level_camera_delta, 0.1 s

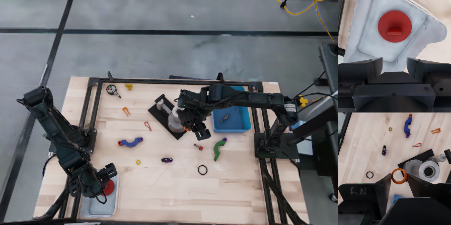R 90 822 320, -30 95 -9, -32 -1 95, 35. L -282 922 84, 14 94 -29, 88 1 47, 38. Camera 1031, 1 91 42, 100 -1 0

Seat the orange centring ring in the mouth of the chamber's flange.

R464513585499539502465 L500500500500500500499
